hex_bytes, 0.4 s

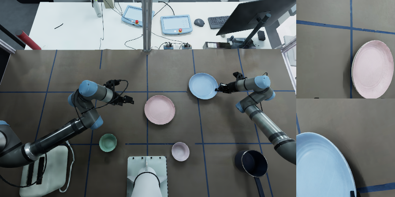R 530 1030 409, -48 86 17, 81 51 -30, 4. L -130 888 258, 52 86 0, 86 -52 -1, 88. Camera 1068, 0 95 31, 100 0 0

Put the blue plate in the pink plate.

74266C71F80F77C700FF6800800800800800800008
